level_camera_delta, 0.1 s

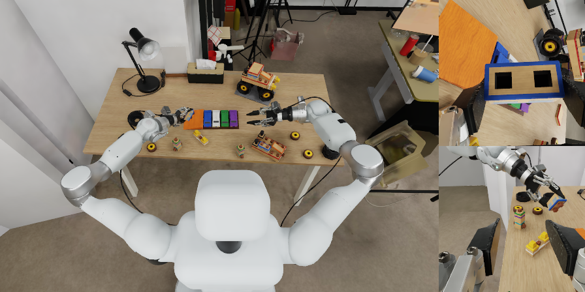R 129 904 740, -98 19 1, 2 1 100, 47. L -164 1030 874, 52 50 69, 48 -84 25, 63. Camera 1177, 0 84 55, 100 1 0

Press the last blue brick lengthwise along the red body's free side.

R501499500500500500501 L548477469506503469487
